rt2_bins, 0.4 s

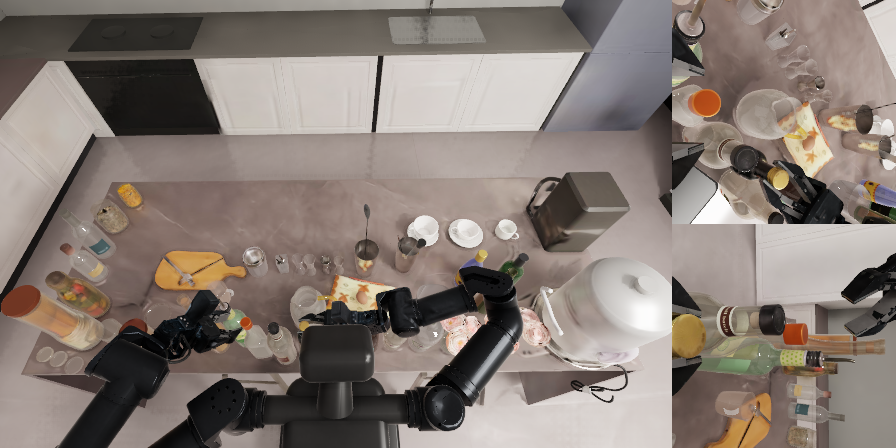R 239 98 253, 3 95 -30, 100 -4 0, 30. L 210 282 368, 44 -47 -77, -72 -69 0, 51. Camera -100 -13 1297, 57 1 -82, 0 -100 -1

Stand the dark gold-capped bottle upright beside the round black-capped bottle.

0 128 128 128 128 128 128 255 128 128 128 128 128 128 131
